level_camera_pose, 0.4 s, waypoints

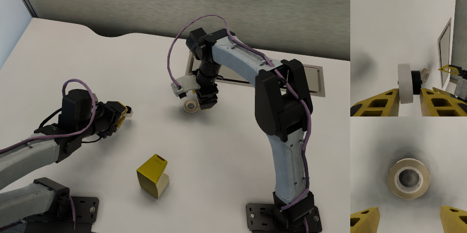R 78 745 470, -15 99 -8, -31 3 95, 60. L -160 711 393, 53 59 60, 36 -80 47, 20. Camera 792, 0 88 47, 100 0 0
R519686367485599492469503595060 L460678348553559560536420547020

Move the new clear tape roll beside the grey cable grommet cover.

R522681368462592486467501595060 L478677354570551551540414531016
